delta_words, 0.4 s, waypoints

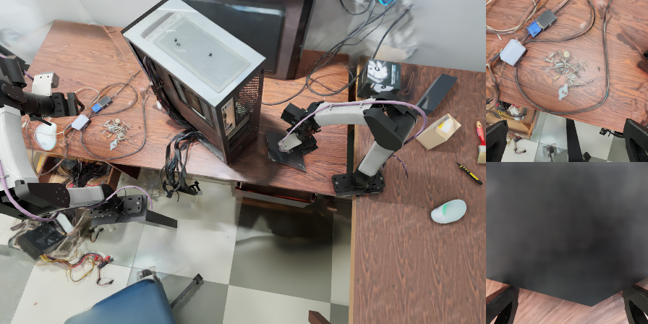R 230 950 404, 3 100 0, -47 1 88, 80. L -572 667 411, -3 90 43, 99 -2 12, 90. Camera 959, -1 95 32, 100 1 0

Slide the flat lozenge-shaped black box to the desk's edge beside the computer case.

R left 16 up 2 near 49 cw 13 tipleft 1 open 1 L right 0
